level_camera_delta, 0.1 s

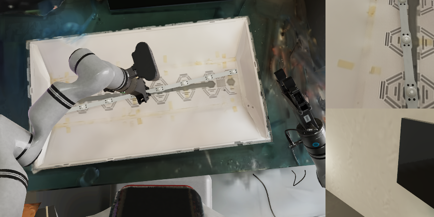R 252 543 155, -58 -54 62, -4 77 63, 35. L -48 855 205, 30 95 7, 24 0 -97, 14. Camera 897, 0 98 17, 100 0 0

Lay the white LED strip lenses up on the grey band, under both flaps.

R500500500500500500501 L501500502501509499486
